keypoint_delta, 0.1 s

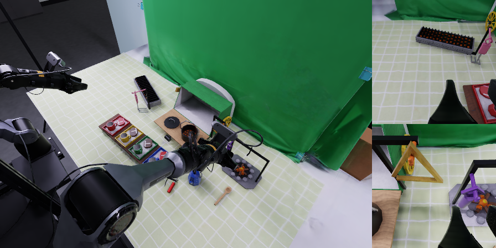R 137 576 379, 51 69 52, 71 0 -70, 35. L -415 483 637, 59 56 58, 70 0 -71, 44. Camera 698, 0 75 66, 100 0 0

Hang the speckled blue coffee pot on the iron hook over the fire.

R469495475494491513507488510 L500501502503503495497502502
